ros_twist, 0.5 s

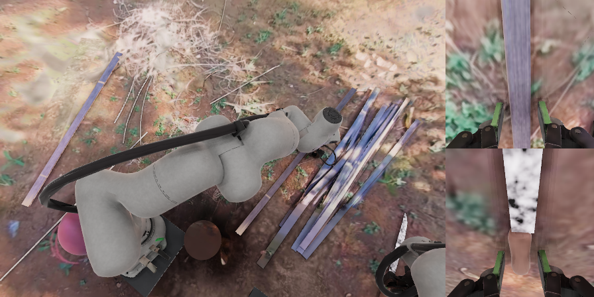R 355 -595 24, -38 6 -92, 11 -99 -11, 46. L 665 -71 34, 3 0 -100, -11 -99 0, 47. Camera 95 -16 1087, 33 23 -92, 57 -82 0

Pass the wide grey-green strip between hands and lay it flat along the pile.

right_twist: {linear: {x: 0.000, y: 0.003, z: 0.072}, angular: {x: 0.00, y: -0.05, z: 0.03}}
right_gripper: {position: 0.046}
left_twist: {linear: {x: -0.004, y: 0.006, z: 0.073}, angular: {x: 0.00, y: 0.00, z: 0.01}}
left_gripper: {position: 0.047}
